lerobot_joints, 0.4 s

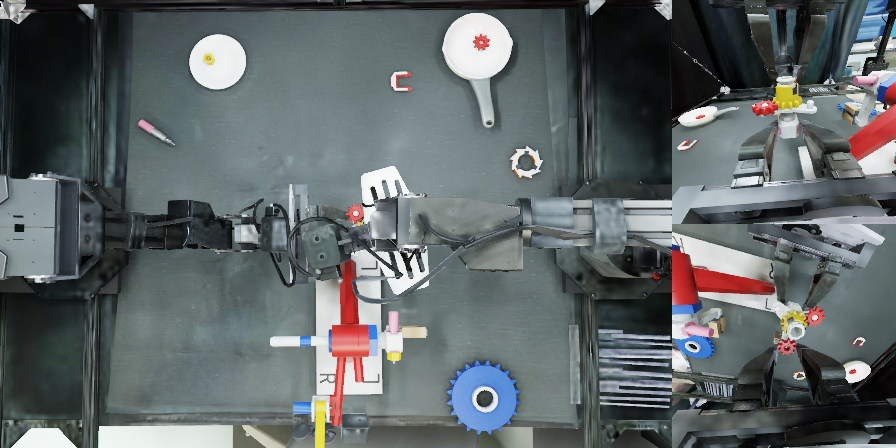R joints -2 8 2 1 79 -15, 5 -76 166, -1 0 -100, 97 24 -1, 27. L joints 1 26 44 0 -72 0, 7 -35 104, 0 -100 1, -100 0 0, 28. Camera -21 -3 832, 6 1 -100, 0 -100 -1
{"right_j1.pos": -2.0, "right_j2.pos": 7.8, "right_j3.pos": 1.7, "right_j4.pos": 1.1, "right_j5.pos": 79.5, "right_j6.pos": -15.5, "right_grip.pos": 44, "left_j1.pos": 1.3, "left_j2.pos": 25.8, "left_j3.pos": 44.3, "left_j4.pos": 0.3, "left_j5.pos": -71.9, "left_j6.pos": -0.1, "left_grip.pos": 46}

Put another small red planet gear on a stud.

{"right_j1.pos": -1.9, "right_j2.pos": 7.9, "right_j3.pos": 2.0, "right_j4.pos": 0.8, "right_j5.pos": 77.9, "right_j6.pos": -16.9, "right_grip.pos": 37, "left_j1.pos": 1.3, "left_j2.pos": 25.8, "left_j3.pos": 44.3, "left_j4.pos": 0.3, "left_j5.pos": -71.9, "left_j6.pos": -0.1, "left_grip.pos": 0}
